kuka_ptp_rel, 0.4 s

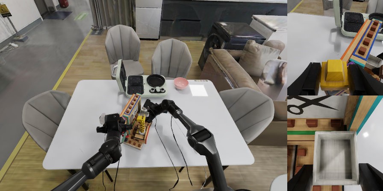R joints 23 136 -120 29 53 -55, 488 23 82, 23 52 -82, 92 -40 0, 52. L joints -46 65 -51 64 47 -81, 318 191 285, 90 8 -44, 10 -99 2, 31. Camera -74 79 875, 69 -4 -73, -3 -100 2

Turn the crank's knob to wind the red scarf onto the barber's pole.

R: PTP_REL {A1 -0.05, A2 0.03, A3 -0.05, A4 0.01, A5 0.04, A6 -0.04}
R: GRIP(37.9)
L: PTP_REL {A1 4.16, A2 5.66, A3 -4.45, A4 -0.11, A5 -4.16, A6 1.13}
L: GRIP(17.1)
